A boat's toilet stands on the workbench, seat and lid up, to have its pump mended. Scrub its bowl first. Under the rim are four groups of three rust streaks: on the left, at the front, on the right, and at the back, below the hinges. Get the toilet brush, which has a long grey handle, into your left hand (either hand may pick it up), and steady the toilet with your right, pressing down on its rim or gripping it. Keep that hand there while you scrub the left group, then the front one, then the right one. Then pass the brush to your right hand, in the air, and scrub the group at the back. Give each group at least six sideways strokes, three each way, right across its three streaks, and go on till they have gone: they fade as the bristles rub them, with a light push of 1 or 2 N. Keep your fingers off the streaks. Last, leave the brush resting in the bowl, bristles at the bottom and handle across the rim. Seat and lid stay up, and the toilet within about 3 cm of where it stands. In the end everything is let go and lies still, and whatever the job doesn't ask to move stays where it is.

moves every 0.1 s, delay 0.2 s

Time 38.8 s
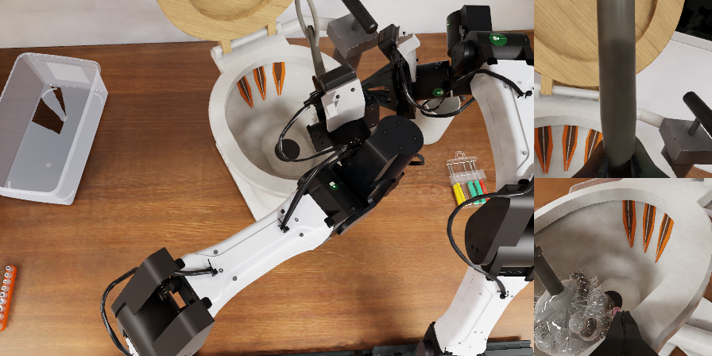C567 R537657357409541510522525594000 L518638355463507593589474538012

R504504502499501494514 L477506520501498497490
R506491501499502495506 L503502503501504497490
R502459499505506499508 L510493493500514501490
R499429499512509505500 L510483486500522504490
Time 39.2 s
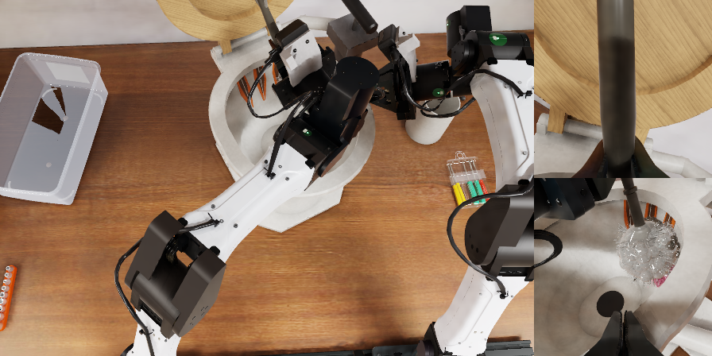C567 R537657356410542509522526594006 L503641370450507586582472550012

R490403490518511513517 L512465475499537511490
R482384475520510519513 L511448466500547518490
R478387462515508524517 L515440466502554522490
R478401459508505526512 L521443470503558525490
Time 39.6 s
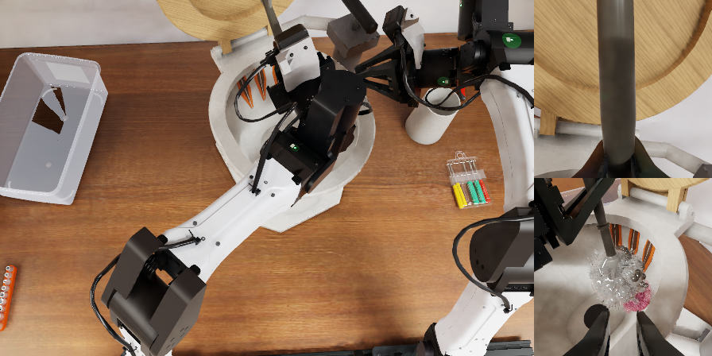C567 R537648359412542521530517594017 L505638367463507593589474537012

R482418459502503526516 L524457475504559528490
R484427461500502526511 L530467474505561528490
R490442466498501522510 L531469472507555522490
R495453470496501518506 L526463468510548515490
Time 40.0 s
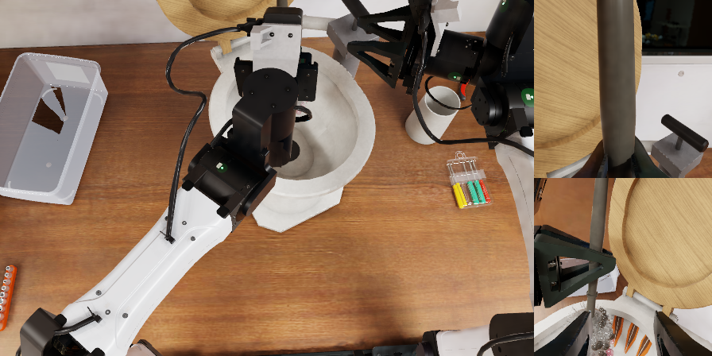C567 R529611350408509537537494593042 L507617357519507598598495482012

R500470481495501512500 L519468470510534508490
R502481488497501507500 L511476477508522504490
R503485491499500503500 L505485485506513502490
R503485490 L500489491505507501490
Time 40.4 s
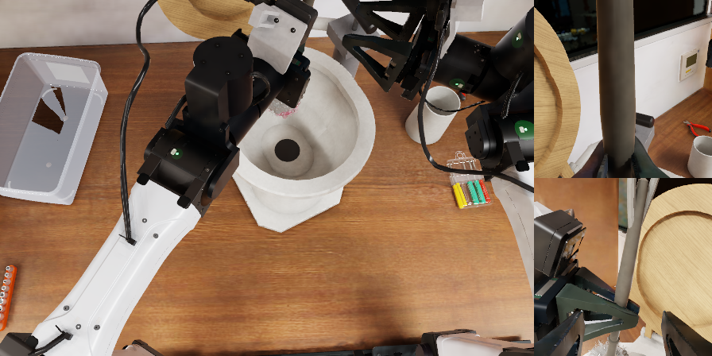C567 R526600343408495538538501592050 L513612353553511584584508446012

R503484489504499501500 L496489494504504501490
R503483489505499501500 L495490495504502501490
R503484489505499501500 L495490495504501500490
R503485490505500500500 L497491496503501500490
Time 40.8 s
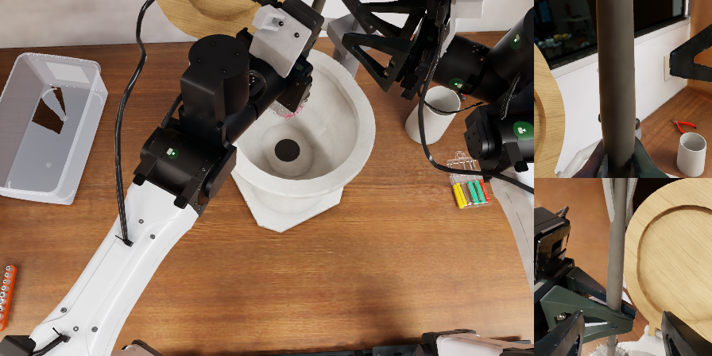C567 R526601344408495539539507592050 L516611350561510579578511438012

R501490493504499500500 L498495498
R501493497503499500500
R500496499
R500497500
